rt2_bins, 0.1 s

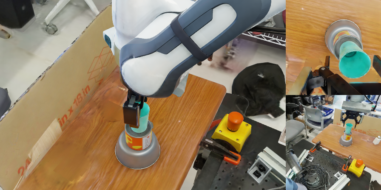R 502 -22 159, 0 0 -100, -30 95 0, 75. Camera 232 411 798, 34 -57 -75, -86 -51 0

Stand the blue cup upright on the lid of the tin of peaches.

0 129 128 139 128 128 128 36
